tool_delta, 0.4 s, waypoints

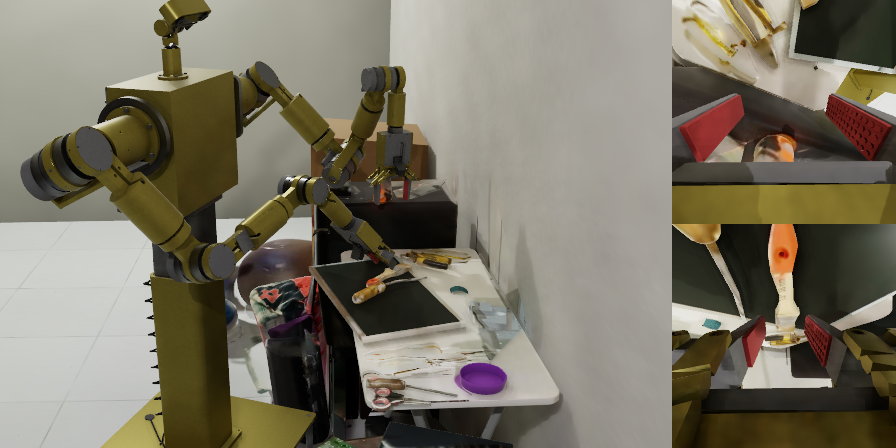R 123 793 1896, 48 71 52, -72 -3 70, 44. L 156 708 2115, -2 100 0, -90 -2 -43, 83. Camera 864, 0 34 94, 100 0 0

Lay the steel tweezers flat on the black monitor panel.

R483501483500500500502 L499502502500500500500
